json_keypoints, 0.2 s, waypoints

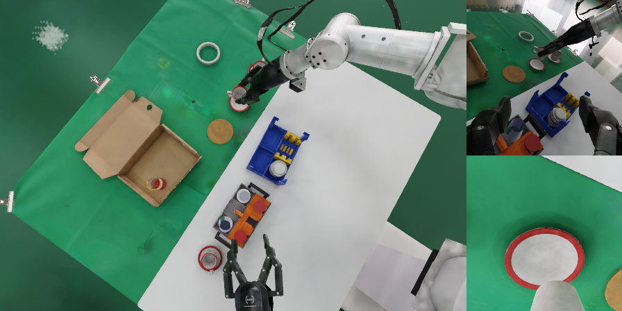R 571 -215 96, 47 29 -83, -42 91 7, 55. L 307 155 322, 54 -74 -40, -64 -67 37, 71. Camera 402 84 886, 8 -13 -99, -83 -55 0
{"right": {"points": [514.6, -249.7, 196.6, 586.9, -249.3, 93.7, 555.6, -181.5, 99.2]}, "left": {"points": [242.4, 243.6, 370.6, 277.3, 124.2, 339.3, 335.8, 184.9, 305.2]}}

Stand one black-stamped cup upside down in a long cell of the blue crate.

{"right": {"points": [500.8, -253.3, 212.9, 574.8, -239.5, 114.7, 554.1, -183.9, 125.4]}, "left": {"points": [259.2, 224.0, 380.2, 288.3, 104.2, 343.2, 356.3, 163.5, 321.3]}}
